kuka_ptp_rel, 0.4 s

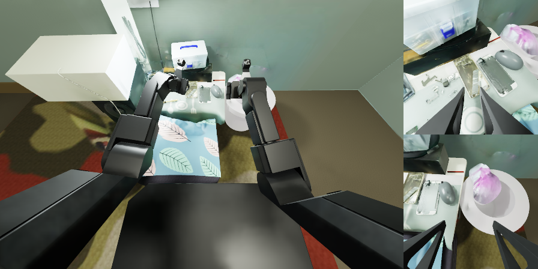R joints -26 0 13 -85 0 -13 69, 676 -139 103, 67 0 -74, 0 -100 1, 87. L joints 38 -5 -11 59 13 -22 -48, 754 112 74, 65 -36 -67, -48 -88 0, 29. Torso joints 320. Base. Camera 218 26 514, 50 1 -87, 0 -100 -1

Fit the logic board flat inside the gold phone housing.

R: GRIP(87.2)
L: GRIP(29.9)
SET_base({forward 8.3, left -4.1, turn_left -0.04})
